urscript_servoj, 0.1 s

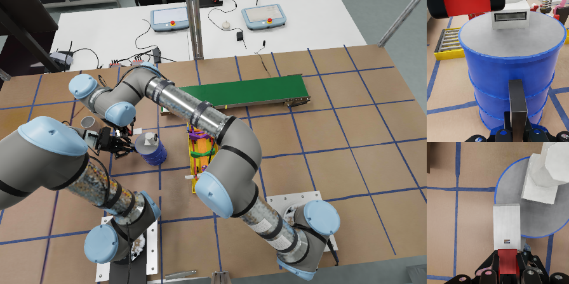R joints 140 -42 39 -88 -92 136, 430 327 207, 1 -1 -100, -100 -9 -1, 19. L joints -52 -106 -122 -88 55 152, 406 330 82, -10 -84 -53, -99 13 -1, 13. Camera -36 -11 1019, 42 -3 -91, -11 -99 -2
servoj([2.4429, -0.7315, 0.6816, -1.5406, -1.6108, 2.3740]) # right
rq_move(199) # right
servoj([-0.9036, -1.8447, -2.1294, -1.5421, 0.9520, 2.6568]) # left
rq_move(217) # left

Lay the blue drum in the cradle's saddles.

servoj([2.4756, -0.6793, 0.6348, -1.5170, -1.6150, 2.6171]) # right
rq_move(254) # right
rq_move(255) # left
